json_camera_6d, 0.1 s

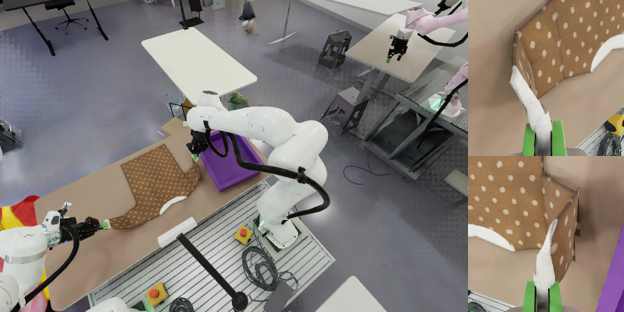R -194 2 1110, -27 79 54, 75 -18 64, 11. L -578 311 962, 57 8 82, 58 -74 -33, 12. Camera 1081, 0 -58 -82
{"right": {"position": [-0.194, 0.002, 1.110], "rotation": [-0.606, -0.578, 0.547, 0.749, -0.183, 0.636], "gripper": 0.011}, "left": {"position": [-0.578, 0.311, 0.962], "rotation": [-0.579, -0.664, 0.473, 0.581, -0.743, -0.332], "gripper": 0.012}}

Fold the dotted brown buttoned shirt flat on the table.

{"right": {"position": [-0.244, 0.024, 1.077], "rotation": [-0.584, -0.537, 0.609, 0.811, -0.356, 0.464], "gripper": 0.000}, "left": {"position": [-0.593, 0.309, 0.979], "rotation": [-0.571, -0.669, 0.476, 0.559, -0.741, -0.371], "gripper": 0.000}}
